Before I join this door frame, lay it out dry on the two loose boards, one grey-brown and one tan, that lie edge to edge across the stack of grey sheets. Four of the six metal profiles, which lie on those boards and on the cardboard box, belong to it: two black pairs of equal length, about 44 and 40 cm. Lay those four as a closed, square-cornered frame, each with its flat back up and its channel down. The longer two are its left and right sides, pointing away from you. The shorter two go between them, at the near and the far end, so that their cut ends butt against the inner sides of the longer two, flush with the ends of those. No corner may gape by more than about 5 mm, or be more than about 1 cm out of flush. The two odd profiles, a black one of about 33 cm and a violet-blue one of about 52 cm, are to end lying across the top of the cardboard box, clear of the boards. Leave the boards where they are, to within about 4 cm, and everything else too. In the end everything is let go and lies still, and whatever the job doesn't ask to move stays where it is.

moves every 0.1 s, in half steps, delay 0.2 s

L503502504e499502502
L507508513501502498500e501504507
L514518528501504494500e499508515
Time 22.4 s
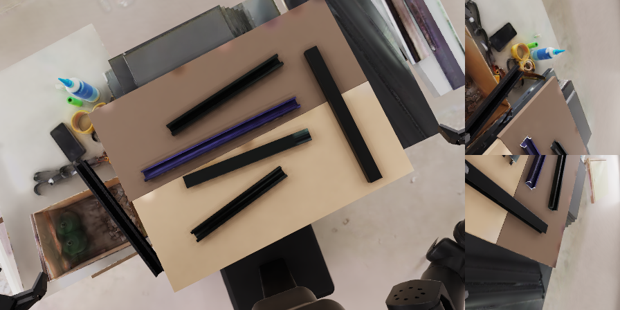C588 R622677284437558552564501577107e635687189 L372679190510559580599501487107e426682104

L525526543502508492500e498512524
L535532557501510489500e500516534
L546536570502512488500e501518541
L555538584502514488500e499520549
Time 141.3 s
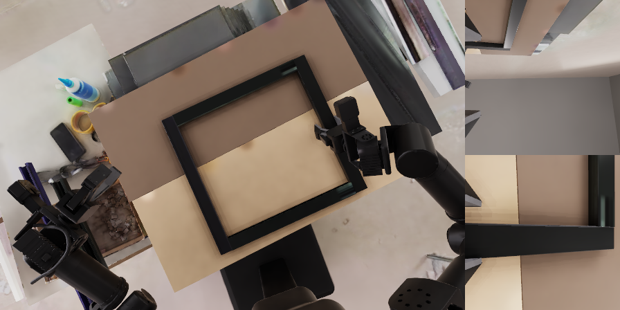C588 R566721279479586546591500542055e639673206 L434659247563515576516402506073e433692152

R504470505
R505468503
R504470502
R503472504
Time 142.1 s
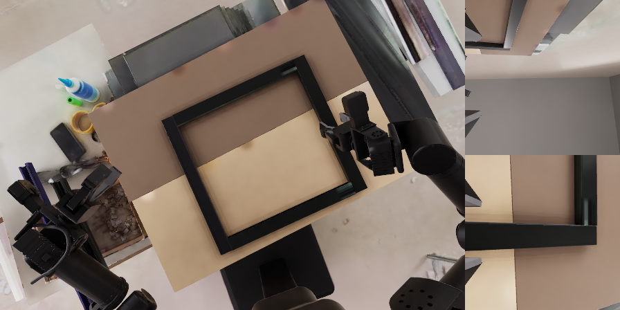C588 R567710279479587545591501542055e641667209 L434659247563515576516402506073e433692152

R501484503
R500496500
hold
hold
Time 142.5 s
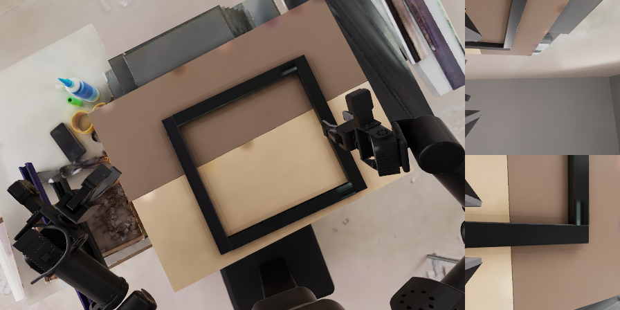C588 R567707279479586546591500542055e641665209 L434659247563515576516402506073e433692152

hold
hold
hold
hold
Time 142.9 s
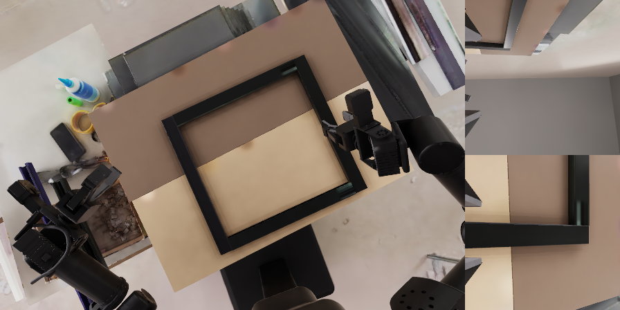C588 R567707279479586546591500542055e641665209 L434659247563515576516402506073e433692152

hold
hold
hold
hold
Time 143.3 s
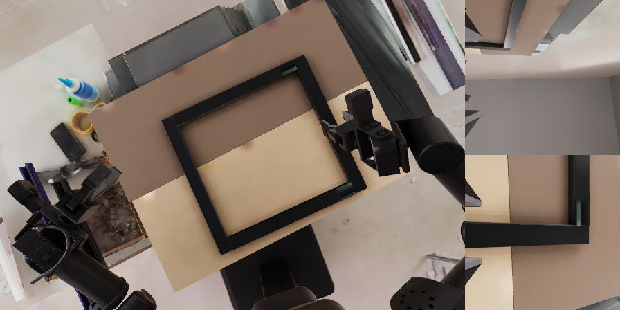C588 R567707279479586546591500542055e641665209 L434659247563515576516402506073e433692152

hold
hold
hold
hold
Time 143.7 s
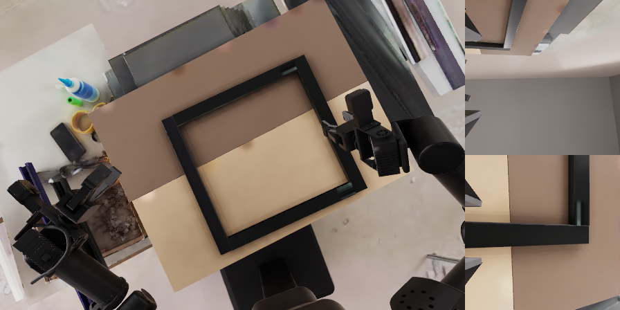C588 R567707279479586546591500542055e641665209 L434659247563515576516402506073e433692152

done
